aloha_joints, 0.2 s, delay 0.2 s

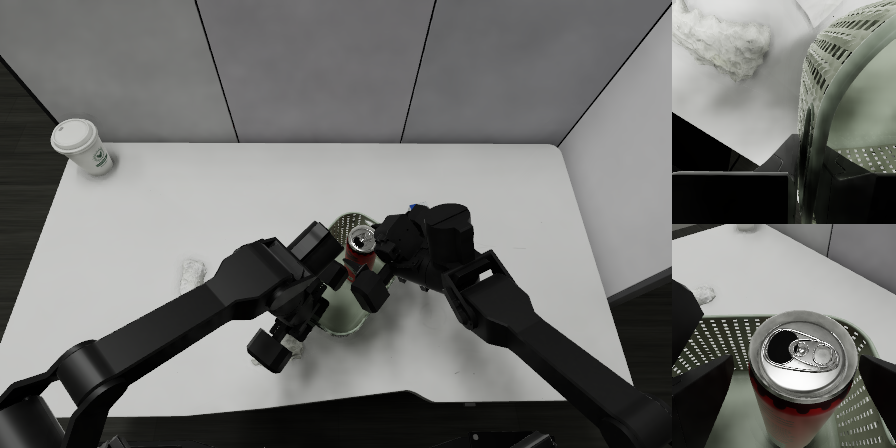R joints 26 83 50 -1 -22 -13, 343 -65 176, 52 67 -53, 78 -62 -2, 77. L joints -46 102 77 -55 10 -100, 229 22 118, -1 -25 -97, 80 -58 14, 1. Camera 61 -5 791, 47 -2 -88, -1 -100 2
[-0.798, 1.784, 1.343, -0.963, 0.180, -1.742, 0.02, 0.456, 1.450, 0.868, -0.019, -0.384, -0.231, 0.89]

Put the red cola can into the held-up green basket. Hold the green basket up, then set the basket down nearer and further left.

[-0.798, 1.784, 1.343, -0.963, 0.180, -1.742, 0.00, 0.389, 1.157, 0.843, -0.281, -0.369, -0.223, 0.89]
